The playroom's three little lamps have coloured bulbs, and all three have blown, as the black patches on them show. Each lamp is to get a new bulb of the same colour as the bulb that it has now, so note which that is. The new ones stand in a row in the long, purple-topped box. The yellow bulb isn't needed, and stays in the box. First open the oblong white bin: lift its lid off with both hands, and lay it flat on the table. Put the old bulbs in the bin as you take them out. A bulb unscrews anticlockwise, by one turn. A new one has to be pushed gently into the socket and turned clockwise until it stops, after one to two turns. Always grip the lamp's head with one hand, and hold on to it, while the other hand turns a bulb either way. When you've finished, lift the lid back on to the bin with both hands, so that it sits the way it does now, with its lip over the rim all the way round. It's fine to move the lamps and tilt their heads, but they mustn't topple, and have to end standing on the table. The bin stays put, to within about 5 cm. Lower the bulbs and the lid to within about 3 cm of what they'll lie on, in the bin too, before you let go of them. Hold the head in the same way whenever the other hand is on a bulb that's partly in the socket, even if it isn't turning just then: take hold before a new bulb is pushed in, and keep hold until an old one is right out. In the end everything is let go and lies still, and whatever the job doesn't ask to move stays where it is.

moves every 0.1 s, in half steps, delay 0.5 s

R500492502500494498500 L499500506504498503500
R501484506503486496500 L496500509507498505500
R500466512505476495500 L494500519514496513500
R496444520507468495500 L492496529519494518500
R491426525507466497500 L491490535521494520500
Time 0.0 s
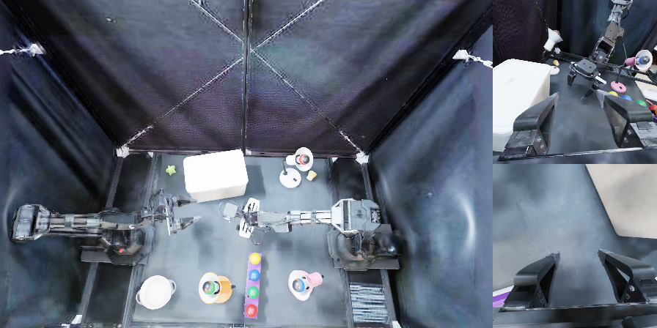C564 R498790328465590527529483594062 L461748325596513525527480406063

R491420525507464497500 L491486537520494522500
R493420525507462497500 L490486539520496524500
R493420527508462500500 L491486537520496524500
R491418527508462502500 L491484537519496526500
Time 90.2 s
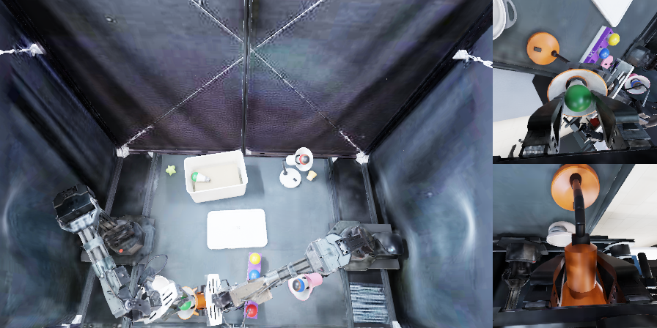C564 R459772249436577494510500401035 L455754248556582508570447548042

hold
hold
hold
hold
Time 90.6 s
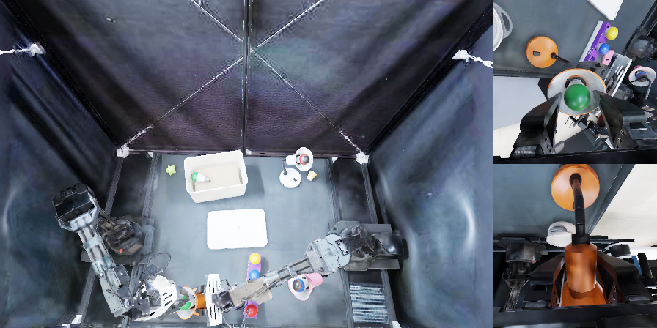C564 R459772249436577494510500401035 L455753249557582507573446541052

hold
L500500500476464497500
L500500498450426494500
L500500498436408492500
L501500494432404491500
L501500494432406491500
L503502493433406489500
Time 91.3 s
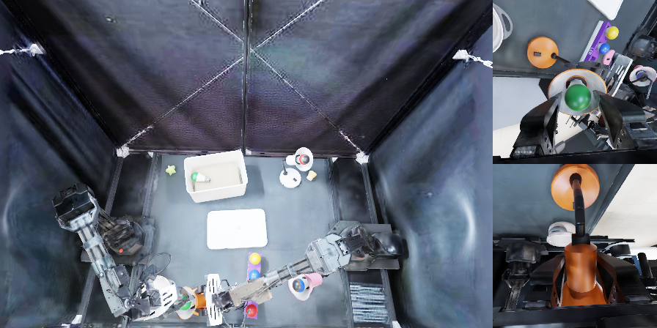C564 R459772249437577494510500401035 L455754249556582507572447544052

L503500493433406489500
L502500492432404491500
L502500492432404491500
L504498491431404491500
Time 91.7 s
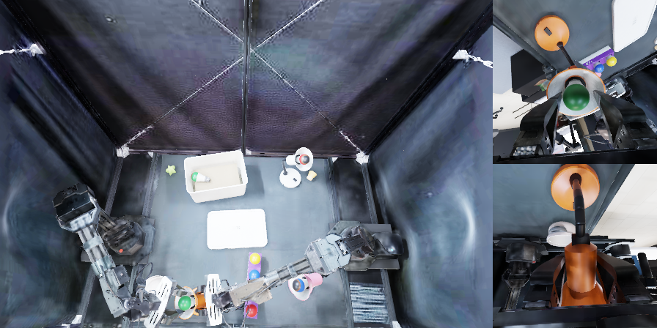C564 R459772249437577494510500401035 L455754249556583507529472592052

L504494489456440494495
L504492489480476496495
L504494491492494498492
L503494493494496497492
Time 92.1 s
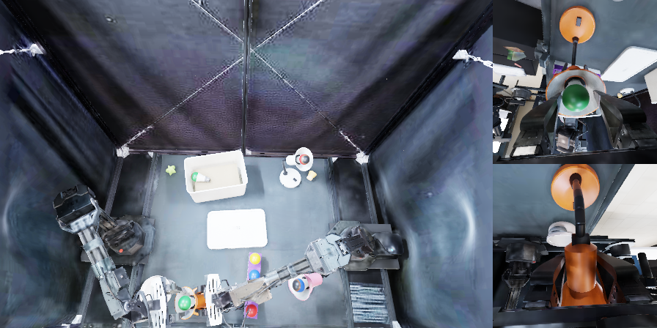C564 R459772249437577494510500401035 L455755248556582507468514594052

L503494493494498497492
L502494492496498499492
L501494494496498499492
L501496494498498500495
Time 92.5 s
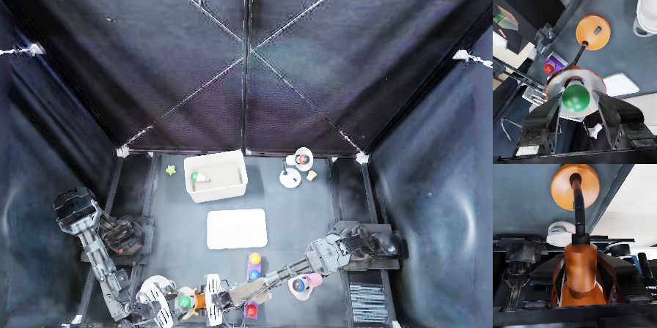C564 R459772249436577494510500401035 L455755248556582507441534573046

L501496494498500500495
L501496496524538503506
L501496496550574506500
L500498498564594506500
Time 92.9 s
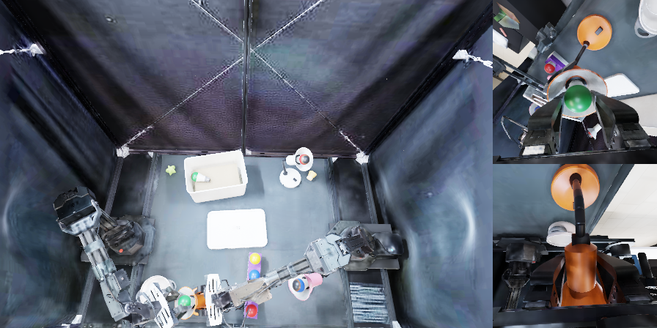C564 R459772249436577494510500401035 L456755248557582507440535572039

R499500504 L500498500568598507500
R499500506 L500498502568598507500
R498500508 L499498504570600507500
R498500508 L499498506570600507500
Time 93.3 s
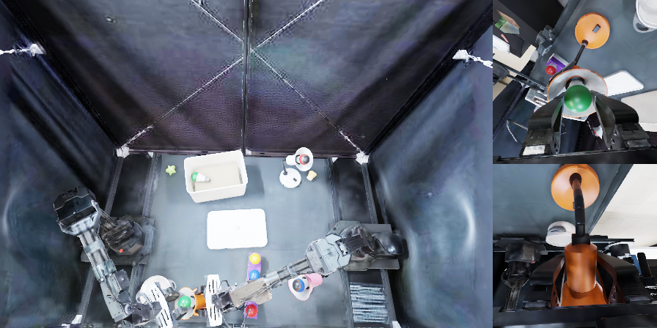C564 R459772249436577493510500401035 L456755247556582507450528582039

R498500510 L501496506570600506500
R498500508 L501498506572600506500
R498500508 L499498506572600508500
R498500508 L499500506546564505514
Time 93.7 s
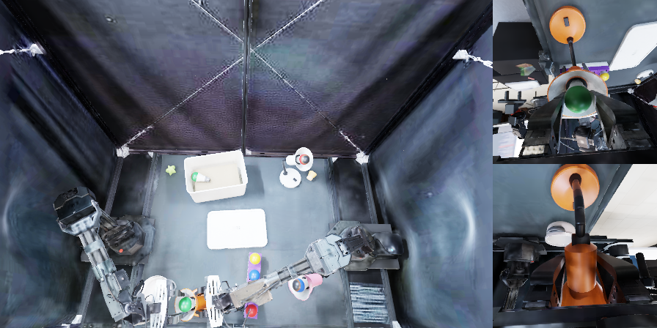C564 R459772248436577493511500401035 L456755247556582507508487599039

R498500508 L499500504518528501513
R499500504 L499500506506508501509
R503502493 L498502508
R505500485 L498504508
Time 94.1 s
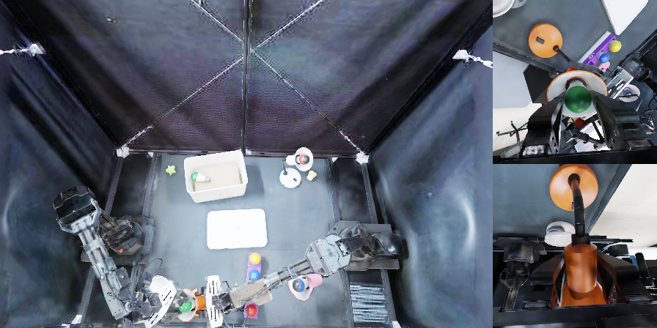C564 R459772248436577493511500401035 L456754247557582507563451561039

R505502487 L498504508
R504502489 L498504508
R504502489 L498504508
R504500491 L499504506
